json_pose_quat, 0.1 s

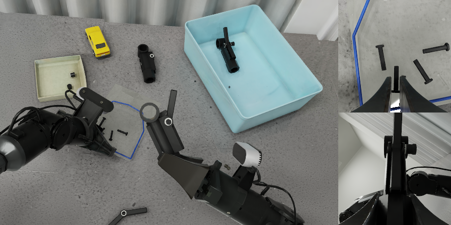R 190 -60 240, 42 87 25, 56 -3 -83, 30. L 344 88 16, 38 -27 -88, -58 -82 0, 7. Camera 0 -3 714, 50 -10 -86, -2 -99 11
{"right": {"position": [0.190, -0.060, 0.240], "rotation": [0.697, -0.611, -0.029, -0.374], "gripper": 0.030}, "left": {"position": [0.344, 0.088, 0.016], "rotation": [0.073, 0.924, -0.295, 0.231], "gripper": 0.007}}

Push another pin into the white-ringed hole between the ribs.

{"right": {"rotation": [0.697, -0.611, -0.030, -0.373], "gripper": 0.000}, "left": {"position": [0.340, 0.090, 0.061], "rotation": [0.078, 0.922, -0.301, 0.231], "gripper": 0.000}}
